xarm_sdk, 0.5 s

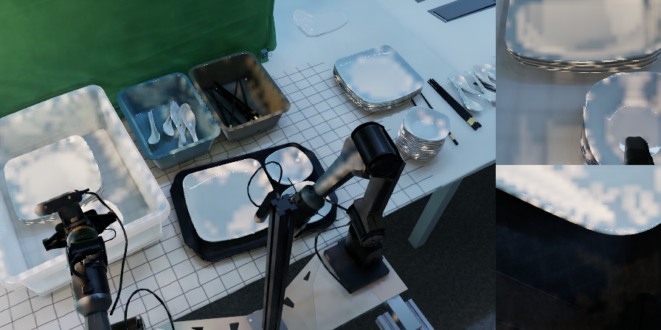R 128 -195 41, 38 -40 -84, 36 -77 53, 26. L 237 301 239, 79 4 -62, 5 -100 0, 30. Camera -410 213 1142, 55 -27 -79, -44 -90 0
right.set_servo_cartesian([128.1, -195.0, 41.3, 147.6, -8.3, 30.7])
right.set_gripper_position(224)
left.set_servo_cartesian([236.6, 300.5, 239.4, 180.0, -51.9, 3.0])
left.set_gripper_position(252)

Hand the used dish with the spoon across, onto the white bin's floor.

right.set_servo_cartesian([132.5, -197.2, 27.8, 147.7, -8.2, 30.7])
left.set_servo_cartesian([236.5, 300.6, 239.5, 179.9, -51.9, 3.0])
